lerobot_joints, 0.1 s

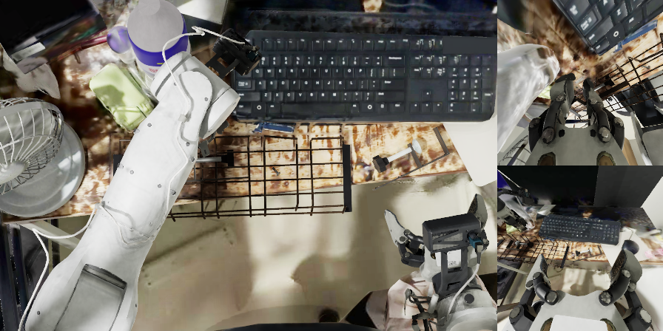R joints -129 -67 94 -136 -72 6 15, 354 -249 203, 95 13 -28, 14 -99 1, 120. L joints 37 -94 -57 -52 75 -15 -83, 531 73 74, 18 -1 -98, -67 -74 -11, 13. Camera 188 15 1287, 20 -1 -98, -4 -100 0
{"right_j1.pos": -128.7, "right_j2.pos": -67.0, "right_j3.pos": 94.1, "right_j4.pos": -136.2, "right_j5.pos": -72.3, "right_j6.pos": 6.1, "right_j7.pos": 14.5, "right_grip.pos": 100, "left_j1.pos": 36.8, "left_j2.pos": -94.2, "left_j3.pos": -57.3, "left_j4.pos": -52.5, "left_j5.pos": 74.7, "left_j6.pos": -14.8, "left_j7.pos": -83.0, "left_grip.pos": 11}

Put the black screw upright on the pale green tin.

{"right_j1.pos": -128.7, "right_j2.pos": -67.0, "right_j3.pos": 94.1, "right_j4.pos": -136.2, "right_j5.pos": -72.3, "right_j6.pos": 6.1, "right_j7.pos": 14.5, "right_grip.pos": 100, "left_j1.pos": 36.9, "left_j2.pos": -92.6, "left_j3.pos": -55.5, "left_j4.pos": -53.8, "left_j5.pos": 73.4, "left_j6.pos": -23.1, "left_j7.pos": -83.1, "left_grip.pos": 10}
